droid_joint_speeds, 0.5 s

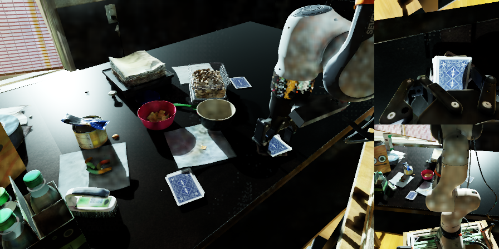R joints -8 13 -7 -167 -30 181 44, 314 -38 15, -1 0 -100, 47 88 0, 78. Camera 204 509 480, 48 -64 -61, -81 -58 -3

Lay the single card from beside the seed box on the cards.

[-0.50, -0.48, 0.57, 0.10, 0.90, -0.57, -0.72, 0.12]
